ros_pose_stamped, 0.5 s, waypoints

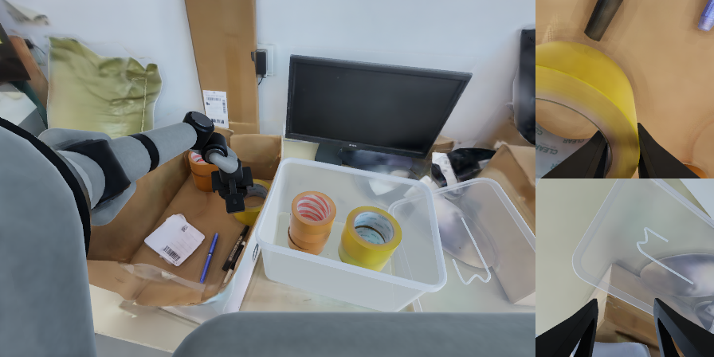R 266 -392 287, 0 0 -100, 89 46 0, 44. L 533 149 52, -2 -2 -100, -18 98 -2, 21. Base. Camera 64 58 620, 70 0 -72, 0 -100 0
right_pose: {position: {x: 0.2662, y: -0.3923, z: 0.2870}, orientation: {x: 0.518, y: 0.856, z: 0.000, w: 0.002}}
right_gripper: {position: 0.0442}
left_pose: {position: {x: 0.5329, y: 0.1487, z: 0.0522}, orientation: {x: 0.093, y: -0.996, z: 0.008, w: 0.009}}
left_gripper: {position: 0.0212}
base: {forward: 0.0000, left: 0.0000, turn_left: 0.000}

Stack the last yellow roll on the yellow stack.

right_pose: {position: {x: 0.2662, y: -0.3923, z: 0.2869}, orientation: {x: 0.518, y: 0.855, z: -0.001, w: 0.001}}
right_gripper: {position: 0.0454}
left_pose: {position: {x: 0.5371, y: 0.1612, z: 0.2242}, orientation: {x: 0.090, y: -0.996, z: 0.007, w: 0.008}}
left_gripper: {position: 0.0000}
